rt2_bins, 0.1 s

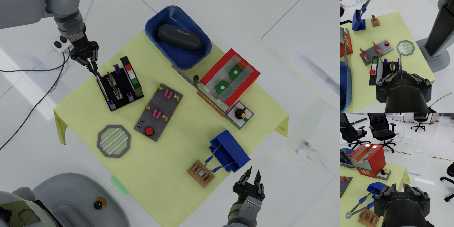R 619 -336 192, 70 25 -67, 34 -94 -1, 22. L 476 242 179, -16 -47 -87, -95 32 0, 5. Camera 361 -228 1448, 15 16 -98, 72 -69 0

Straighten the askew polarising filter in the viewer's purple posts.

0 128 128 128 128 128 128 199 128 129 127 124 129 129 255
